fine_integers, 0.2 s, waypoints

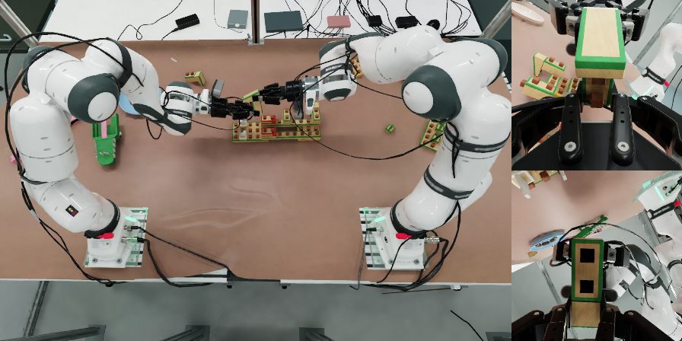R 428 -6 239, -5 99 -12, -90 1 44, 32. L 399 -9 183, -6 -99 -10, -86 1 50, 32. Camera -268 -27 1087, 42 2 -91, 0 -100 -2
42795,-609,23948,-10718,16294,14892,3177,39870,-870,18340,14648,-9046,7322,3197

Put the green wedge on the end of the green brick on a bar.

43821,-318,26656,-11210,15782,14408,26,38653,-1081,15849,14705,-9259,7164,40
